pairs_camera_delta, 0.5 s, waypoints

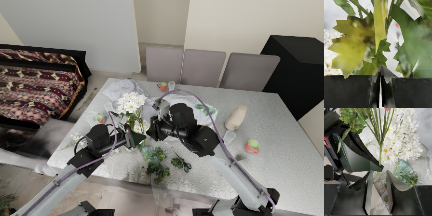R -51 97 585, -78 -10 62, 61 -37 71, 23. L -87 132 630, 80 -31 52, 58 17 -79, 0. Camera 893, 1 -68 -73

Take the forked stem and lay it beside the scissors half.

R: position x=-46 y=-7 z=+39 rotation rx=-2.7 ry=-0.2 rz=+3.0 grip=-1
